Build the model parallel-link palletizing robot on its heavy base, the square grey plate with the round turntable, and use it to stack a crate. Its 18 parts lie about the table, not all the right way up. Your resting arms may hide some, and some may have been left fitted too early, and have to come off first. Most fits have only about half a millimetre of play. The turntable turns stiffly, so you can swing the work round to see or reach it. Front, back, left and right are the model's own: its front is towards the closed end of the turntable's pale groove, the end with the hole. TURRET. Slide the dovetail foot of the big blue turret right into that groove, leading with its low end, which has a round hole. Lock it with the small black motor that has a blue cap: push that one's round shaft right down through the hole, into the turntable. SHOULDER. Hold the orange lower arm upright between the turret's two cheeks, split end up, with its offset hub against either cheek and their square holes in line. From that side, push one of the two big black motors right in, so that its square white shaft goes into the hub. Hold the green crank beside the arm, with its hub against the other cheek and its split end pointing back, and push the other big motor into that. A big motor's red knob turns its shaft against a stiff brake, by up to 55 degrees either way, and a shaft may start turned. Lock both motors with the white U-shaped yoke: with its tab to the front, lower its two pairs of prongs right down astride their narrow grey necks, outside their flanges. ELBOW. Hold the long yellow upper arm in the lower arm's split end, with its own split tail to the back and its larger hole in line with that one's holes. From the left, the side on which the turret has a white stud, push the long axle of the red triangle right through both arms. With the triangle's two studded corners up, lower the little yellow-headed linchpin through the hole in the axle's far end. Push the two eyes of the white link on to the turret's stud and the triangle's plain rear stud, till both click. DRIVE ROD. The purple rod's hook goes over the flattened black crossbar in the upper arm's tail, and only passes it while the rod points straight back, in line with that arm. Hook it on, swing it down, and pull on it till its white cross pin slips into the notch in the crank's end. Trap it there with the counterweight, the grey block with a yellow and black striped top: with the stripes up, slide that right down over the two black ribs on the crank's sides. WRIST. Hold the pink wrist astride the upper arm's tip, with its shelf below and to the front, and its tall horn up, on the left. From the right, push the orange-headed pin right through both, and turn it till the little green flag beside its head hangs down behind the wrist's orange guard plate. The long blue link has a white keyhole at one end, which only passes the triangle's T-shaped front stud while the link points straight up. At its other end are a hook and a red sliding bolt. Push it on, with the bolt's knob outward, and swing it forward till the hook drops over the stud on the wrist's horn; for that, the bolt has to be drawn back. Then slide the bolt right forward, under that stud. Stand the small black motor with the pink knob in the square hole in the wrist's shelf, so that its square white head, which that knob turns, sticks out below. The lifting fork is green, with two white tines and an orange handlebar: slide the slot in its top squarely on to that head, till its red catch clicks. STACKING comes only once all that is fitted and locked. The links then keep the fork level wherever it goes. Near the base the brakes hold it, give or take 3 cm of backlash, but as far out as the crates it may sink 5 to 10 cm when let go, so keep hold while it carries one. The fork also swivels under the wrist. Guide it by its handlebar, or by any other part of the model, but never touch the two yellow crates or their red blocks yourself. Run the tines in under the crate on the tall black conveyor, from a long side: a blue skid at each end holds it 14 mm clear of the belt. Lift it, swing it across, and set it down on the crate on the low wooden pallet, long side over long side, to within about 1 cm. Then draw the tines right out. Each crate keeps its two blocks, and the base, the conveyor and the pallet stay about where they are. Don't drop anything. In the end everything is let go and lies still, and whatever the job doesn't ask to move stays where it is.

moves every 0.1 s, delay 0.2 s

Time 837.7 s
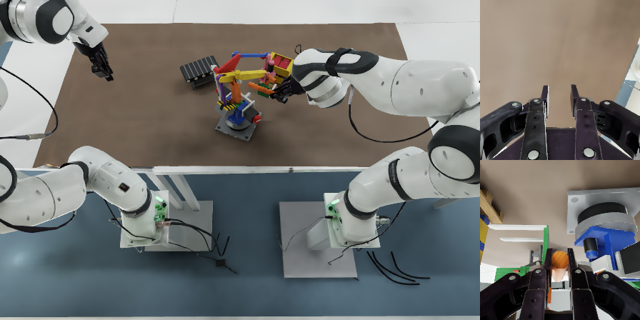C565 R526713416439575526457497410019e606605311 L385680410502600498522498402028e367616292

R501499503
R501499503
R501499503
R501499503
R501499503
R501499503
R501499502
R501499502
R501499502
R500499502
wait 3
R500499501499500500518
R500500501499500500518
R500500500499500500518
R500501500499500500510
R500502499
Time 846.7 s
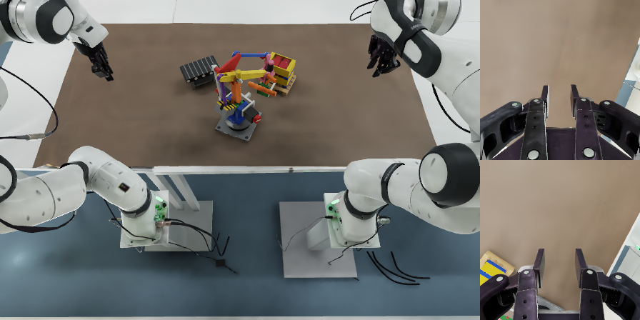C565 R607679412500600500525500403036e605609292 L385680410502600498522498402028e367616292

done
